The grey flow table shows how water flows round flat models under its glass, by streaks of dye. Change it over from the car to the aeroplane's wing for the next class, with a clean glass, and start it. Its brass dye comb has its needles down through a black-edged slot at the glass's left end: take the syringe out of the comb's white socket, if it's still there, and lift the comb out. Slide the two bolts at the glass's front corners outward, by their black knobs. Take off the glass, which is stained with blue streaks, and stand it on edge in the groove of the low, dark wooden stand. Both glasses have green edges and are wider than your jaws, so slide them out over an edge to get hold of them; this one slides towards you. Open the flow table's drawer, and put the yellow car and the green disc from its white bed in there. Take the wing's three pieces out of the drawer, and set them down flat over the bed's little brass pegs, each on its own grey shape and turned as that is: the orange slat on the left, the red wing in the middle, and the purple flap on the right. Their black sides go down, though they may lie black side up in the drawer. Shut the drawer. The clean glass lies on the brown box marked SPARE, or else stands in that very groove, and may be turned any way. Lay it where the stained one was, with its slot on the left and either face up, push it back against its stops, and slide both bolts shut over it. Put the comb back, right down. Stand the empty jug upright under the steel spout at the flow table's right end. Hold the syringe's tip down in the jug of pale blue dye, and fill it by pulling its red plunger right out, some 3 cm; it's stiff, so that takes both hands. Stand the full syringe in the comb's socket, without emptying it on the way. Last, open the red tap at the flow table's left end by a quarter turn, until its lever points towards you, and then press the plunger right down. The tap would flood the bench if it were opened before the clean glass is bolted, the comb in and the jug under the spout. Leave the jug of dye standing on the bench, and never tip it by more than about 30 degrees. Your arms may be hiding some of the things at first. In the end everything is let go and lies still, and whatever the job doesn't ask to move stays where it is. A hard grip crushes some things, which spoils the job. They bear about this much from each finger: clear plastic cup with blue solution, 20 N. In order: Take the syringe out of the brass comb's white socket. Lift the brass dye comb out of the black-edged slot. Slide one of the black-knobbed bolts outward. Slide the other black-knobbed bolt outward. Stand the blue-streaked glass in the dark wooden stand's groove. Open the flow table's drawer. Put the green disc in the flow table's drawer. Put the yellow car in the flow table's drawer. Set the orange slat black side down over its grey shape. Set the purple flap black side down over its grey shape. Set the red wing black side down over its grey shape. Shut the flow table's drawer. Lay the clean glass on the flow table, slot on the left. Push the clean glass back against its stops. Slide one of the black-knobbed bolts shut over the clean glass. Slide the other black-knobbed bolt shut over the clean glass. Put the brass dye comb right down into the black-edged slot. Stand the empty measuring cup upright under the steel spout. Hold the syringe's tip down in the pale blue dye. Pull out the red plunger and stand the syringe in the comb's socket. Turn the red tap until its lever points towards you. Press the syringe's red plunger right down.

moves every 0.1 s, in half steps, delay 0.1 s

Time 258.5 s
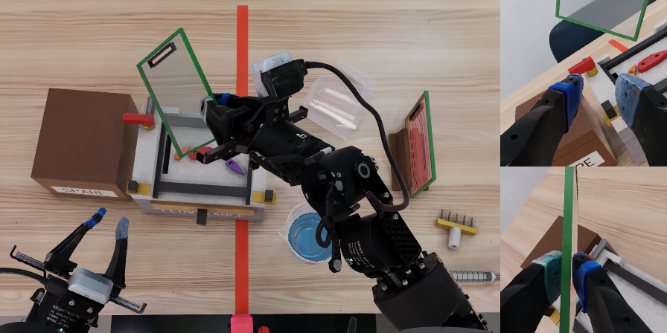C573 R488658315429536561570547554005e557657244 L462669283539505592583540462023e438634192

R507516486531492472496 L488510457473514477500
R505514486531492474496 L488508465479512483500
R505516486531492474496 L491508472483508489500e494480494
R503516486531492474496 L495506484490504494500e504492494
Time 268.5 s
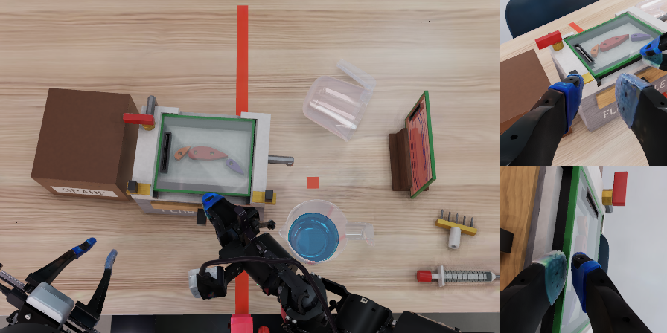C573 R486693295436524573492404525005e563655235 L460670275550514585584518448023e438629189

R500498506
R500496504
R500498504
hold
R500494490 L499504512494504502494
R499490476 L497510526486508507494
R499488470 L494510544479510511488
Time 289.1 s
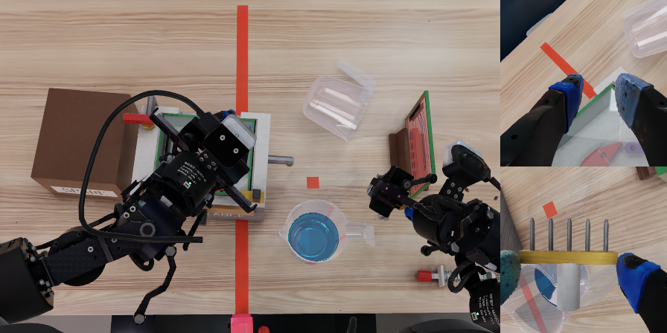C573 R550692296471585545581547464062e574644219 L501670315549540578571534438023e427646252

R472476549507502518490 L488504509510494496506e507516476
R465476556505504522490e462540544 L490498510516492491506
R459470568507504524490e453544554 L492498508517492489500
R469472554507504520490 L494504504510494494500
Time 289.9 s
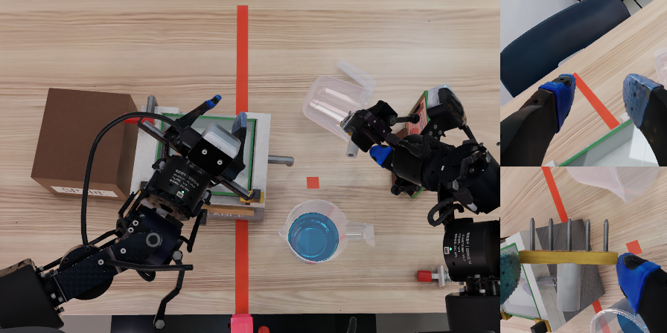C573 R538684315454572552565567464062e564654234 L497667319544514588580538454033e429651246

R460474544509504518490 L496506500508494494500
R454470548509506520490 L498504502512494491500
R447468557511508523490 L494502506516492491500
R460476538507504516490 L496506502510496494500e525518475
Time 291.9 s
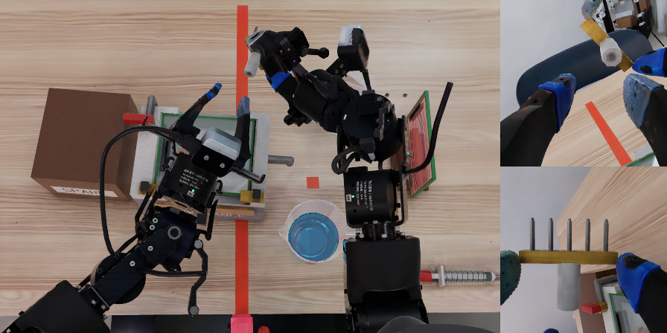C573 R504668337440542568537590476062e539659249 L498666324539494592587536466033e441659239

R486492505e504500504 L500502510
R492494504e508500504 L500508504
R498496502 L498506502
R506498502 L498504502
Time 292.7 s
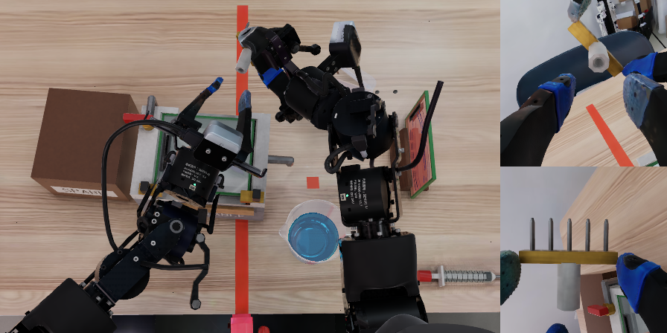C573 R502667338440541569536590478062e539659250 L498666326538494592587536466033e443659239

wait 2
L505502512
L509504522
L507498520
L507492518
L507494520
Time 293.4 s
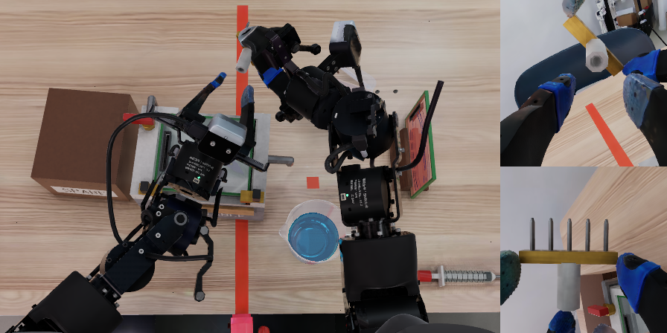C573 R502667338440541569536590478062e539659250 L499668328538495592587536466033e445660241

L507494520
L505492514
L505492512
L507494514
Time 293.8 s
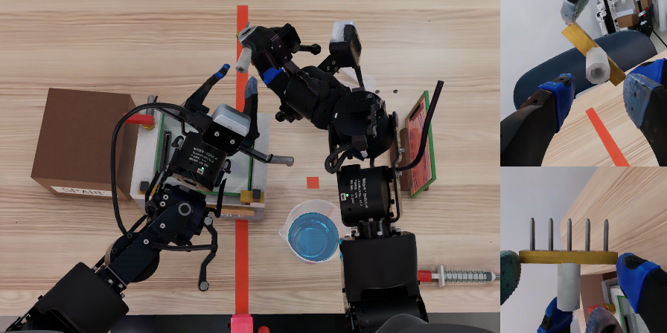C573 R502667338440541569536590478062e539659250 L500667331538495592587536466033e446660243

L507496516
L505494516
L502494510502500500492
L502494504502500500492
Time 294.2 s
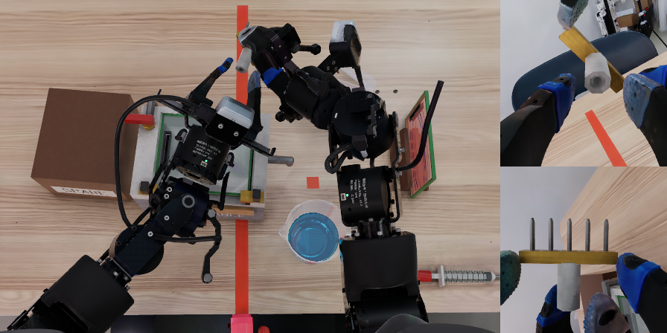C573 R502667338440541569536590478062e539659250 L502667333538495592587536466032e448660245

L500496502502500498484
L500496502502500498484
L500496502500500500486
L502496500500502500490
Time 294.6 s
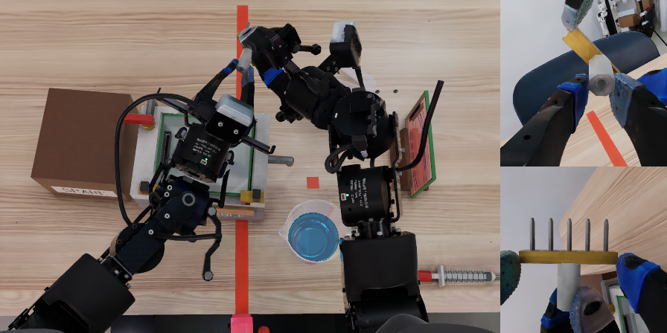C573 R502667338440541569536590477062e539659250 L501667334538495592587536466015e448660245

L502496500502502500494
L502498500502500500494
L502498500500500500494
hold
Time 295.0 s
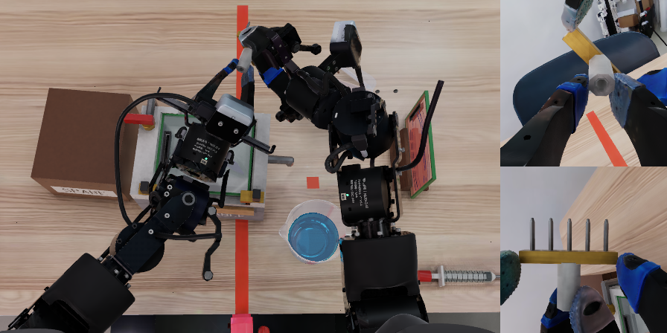C573 R502667338441541569536590477062e539659250 L501667334538495592587536466015e448660245

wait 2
R500500500502500502516
R500500500502500502516
R502502500500500500512
R502504498
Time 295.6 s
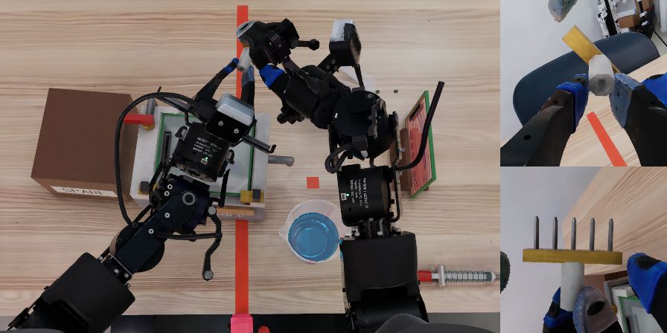C573 R502666338440540569536591479076e539659250 L501667334538495592587536466015e448660245

hold
hold
hold
R511492487
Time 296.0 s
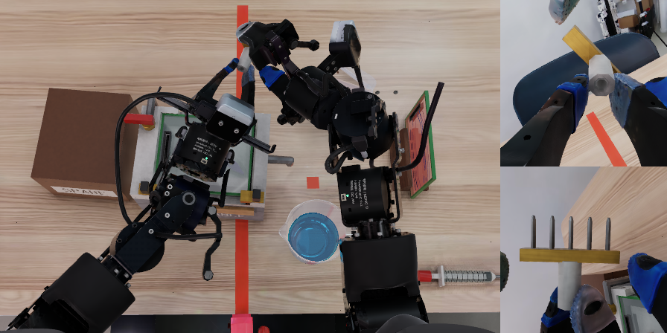C573 R502667338440540569536591479077e540659249 L501667334538495592587536466015e448660245

R523484473
R533482470 L492502494490502502490
R533486470 L488504491482502507490
R519492483 L475502485477502511490
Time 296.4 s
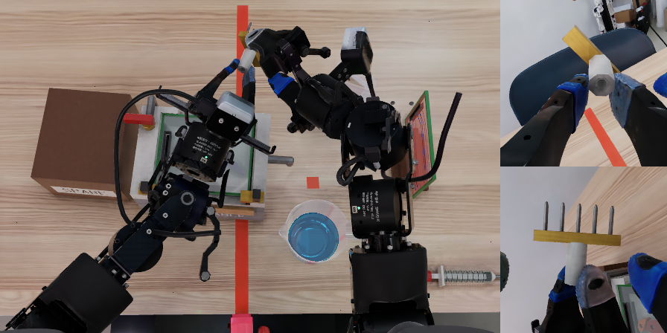C573 R506664334440540569536591479077e542660247 L501667334539500592586536464015e446659245

R508498494 L471508481469502516490
L467504480467502516490
L467500482469502516490
L467500484469502516490
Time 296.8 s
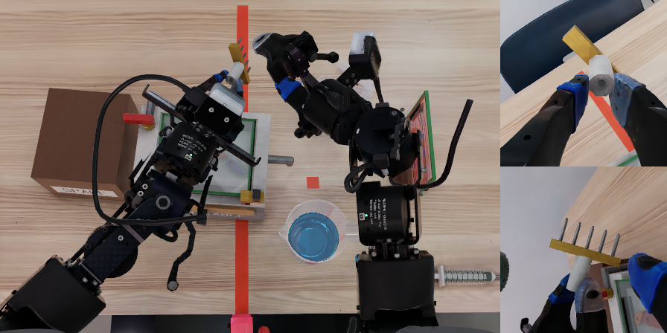C573 R507663332440540569536591479077e543660245 L497669329540525588582534453015e440657244

L467498486469502516490
L465494488469502516490
L467492488471502515490
L467492490471502515490
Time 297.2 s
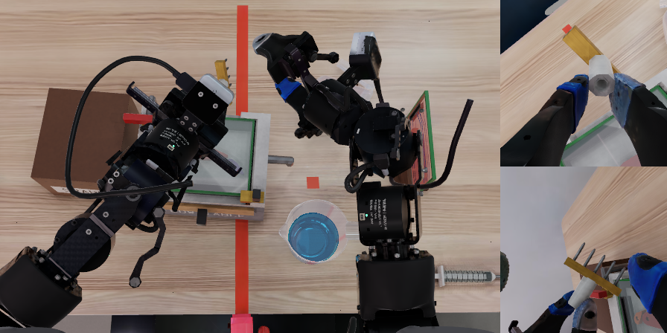C573 R507663332440540569536591479077e543660245 L492671325538550577577529443015e435654247

L469494487469502516490
L467492490471502515490
Re490502498 L469490489471502515490
Re490502498 L467492490471502515490e500484536
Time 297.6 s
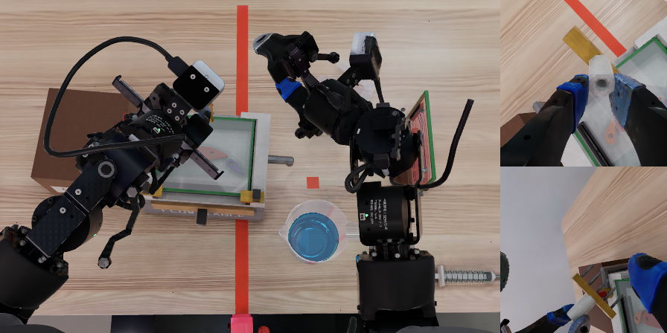C573 R507663332440541569536591478077e543660245 L486672320533572561572522435015e433651252

L470492491471502515490
L470494491469500516490
L471496489469500516490
L473494489469502514490e482452547
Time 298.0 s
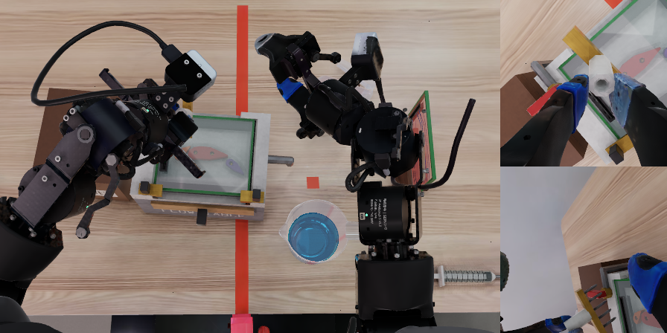C573 R508664332440541569536591478077e542660245 L480672316525588541569514429015e432647259

L473496489469502514490e462424552
L464494494473500517490
L460490500477500519490
L472492501483500513490
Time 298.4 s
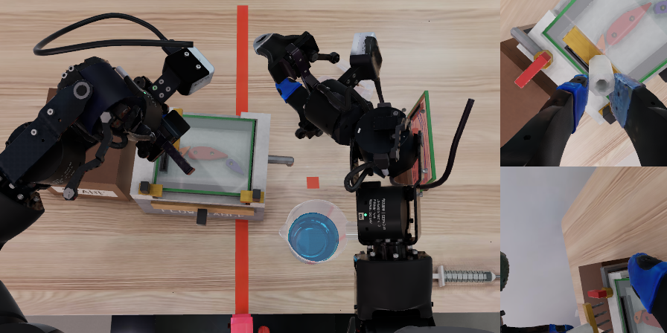C573 R507663332440541569536591478077e542660245 L477673312519596521566504425015e428638266

L478494505490498508490
L486504507496498504490
L492514502496498502490
L494512500e492476506
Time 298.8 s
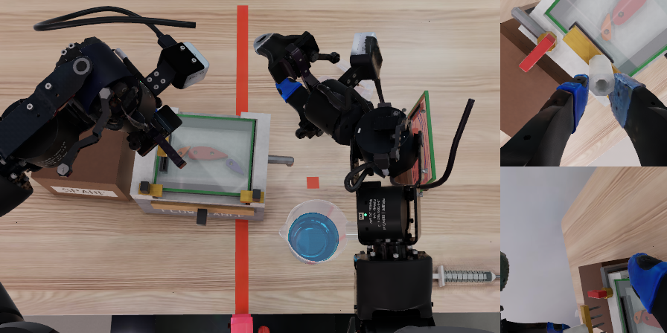C573 R507663332440541569536591478077e542660245 L474673311513598512565501424015e427631270

L498512500e490470506
L490508506
L492508510
L494514504
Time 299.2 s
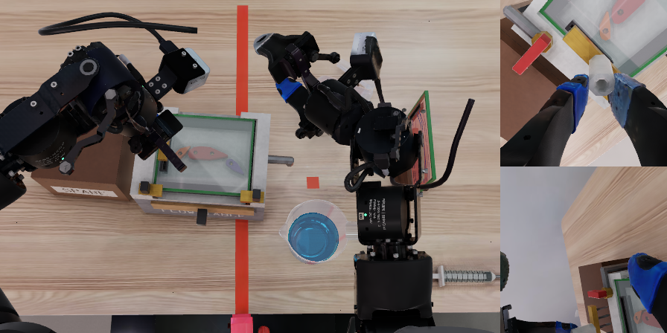C573 R507663332440541569536591478077e542660245 L474675311513599511565500424015e425628271

L496514502
L496510500
L498506502e500492504
L498504502e500492504
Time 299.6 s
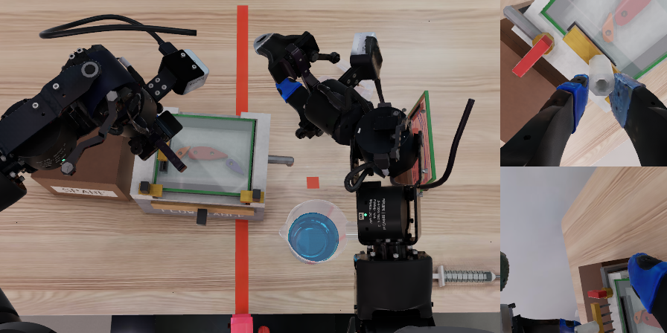C573 R507663332440541569536591478077e542660245 L474677311513599511565500424015e425628270

L496500504
L496498506
L496498506
L498498504
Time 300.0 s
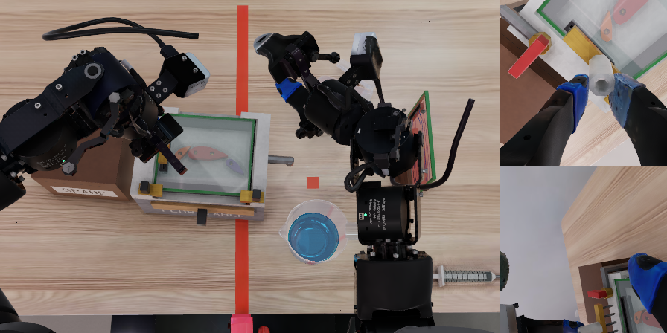C573 R507663332440541569536591478077e542660245 L473678310513599510565500424015e425627271

L498498504
hold
hold
hold
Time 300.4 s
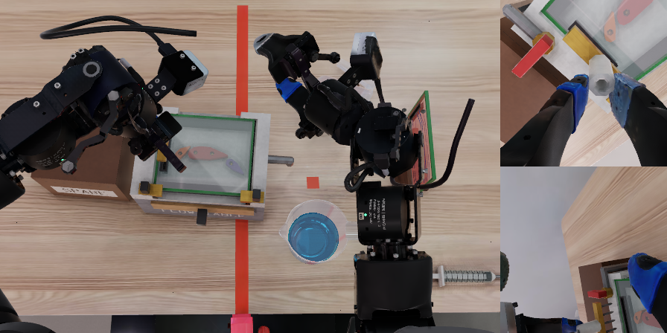C573 R507663332440541569536591478077e542660245 L473678311513599511565500424015e425627271

hold
L498506498
L496512496
L494514494
L494518494
L498520494
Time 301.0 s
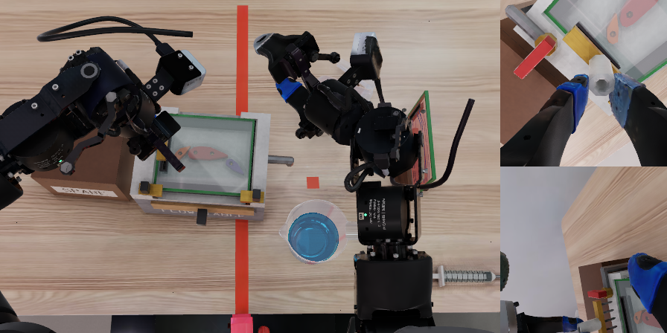C573 R507663332440541569536591478077e542660245 L473678312513598512566500425015e425627270

L498522494
L500516492
L500510494
L500506496
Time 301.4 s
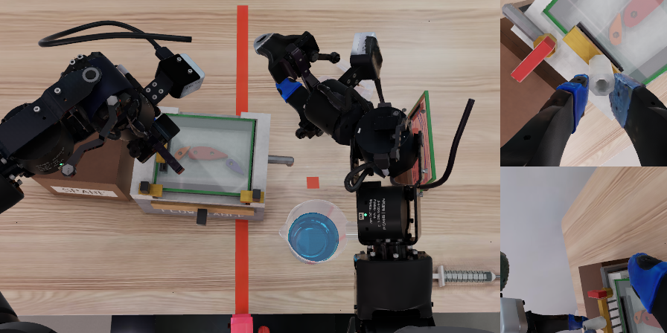C573 R507663332440541569536591478077e542660245 L472681312513598512566500425015e425628270

L500506496
L500506494
L500506494
L500504496
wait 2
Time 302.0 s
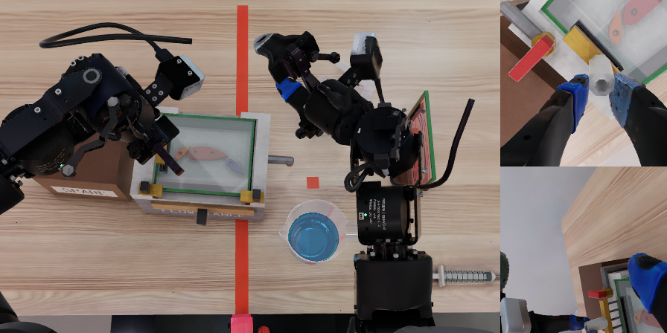C573 R507663332440541569536591478077e542660245 L472681311513599511566500425015e425628270

hold
L502508498
L502516498
L502520498
L500520498
L500514500
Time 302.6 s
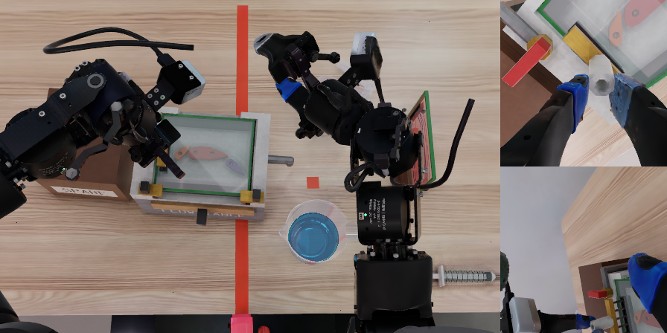C573 R507663332440541569536591478077e542660245 L472684311513599512566500425015e425629269

L502514498
L502514500
L502516500
L500514500
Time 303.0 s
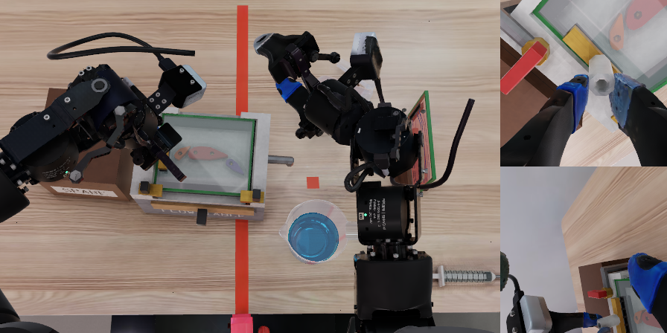C573 R507663332440541569536591478077e542660245 L472687311513599512566500425015e425630269

L500508500e506514496
Le506512496
hold
hold
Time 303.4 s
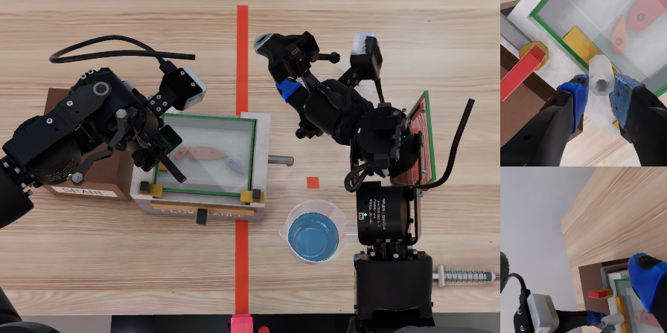C573 R507663332440541569536591478077e542660245 L472688311513598512566500425015e426632268

hold
hold
R506506500502494494500 L500498500500500500517
R512512499505488486500 L500498500500500500517
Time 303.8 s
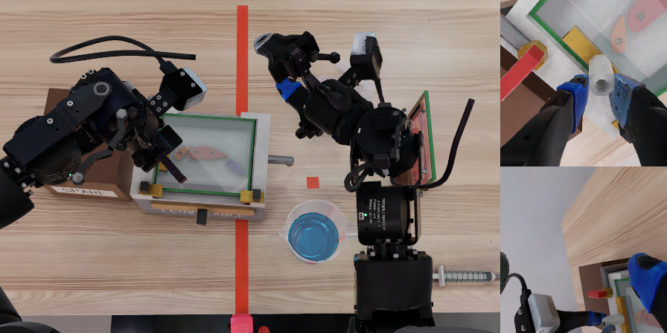C573 R507663332440541569536591478077e542660245 L472688311513599512566500425015e426632268

R520524501509480476500 L498480498500500500513
R524526503511476471500 L496460494
R528528505511476469500 L496452498
R530528505510474467500 L492454502
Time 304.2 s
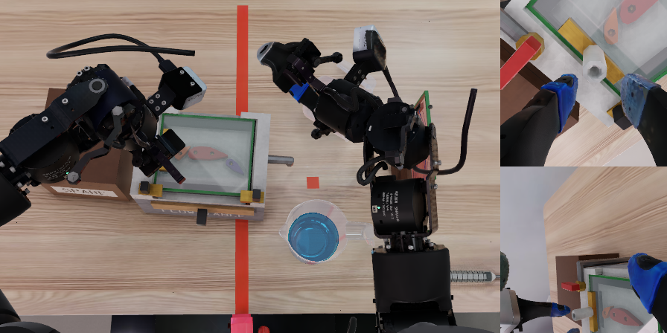C573 R510667332437545563551586491077e548659247 L472684310513599510565499424030e425631268

R528528505510474467500 L494472502
R530528505512474467500 L498488502
R528528505512474467500
R530528505510476467500
